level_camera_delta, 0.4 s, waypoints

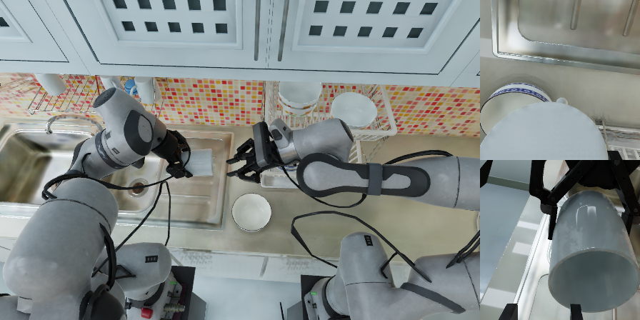R -40 745 429, -85 53 1, -7 -13 99, 37. L -177 787 466, 41 91 2, -7 1 100, 80. Camera 1105, -1 85 52, 100 2 0

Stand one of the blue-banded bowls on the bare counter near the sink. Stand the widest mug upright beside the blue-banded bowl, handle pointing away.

R490506493497500497499 L507503492498500498459
